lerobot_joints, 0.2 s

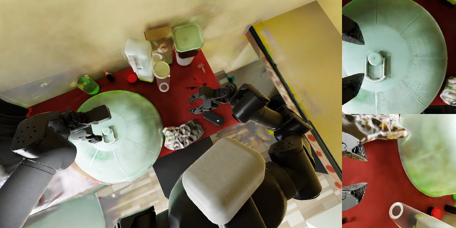R joints -10 -43 20 -144 -4 76 55, 361 -109 112, 24 57 -79, 92 -39 0, 43. L joints 16 126 16 -121 43 32 -61, 395 332 247, -1 -4 -100, -100 5 1, 56. Camera 207 68 958, 18 -8 -98, -40 -92 0
{"right_j1.pos": -10.4, "right_j2.pos": -43.1, "right_j3.pos": 20.4, "right_j4.pos": -143.6, "right_j5.pos": -4.2, "right_j6.pos": 75.7, "right_j7.pos": 54.6, "right_grip.pos": 47, "left_j1.pos": 16.5, "left_j2.pos": 125.9, "left_j3.pos": 16.2, "left_j4.pos": -120.9, "left_j5.pos": 43.2, "left_j6.pos": 32.0, "left_j7.pos": -61.3, "left_grip.pos": 60}

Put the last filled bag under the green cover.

{"done": true}
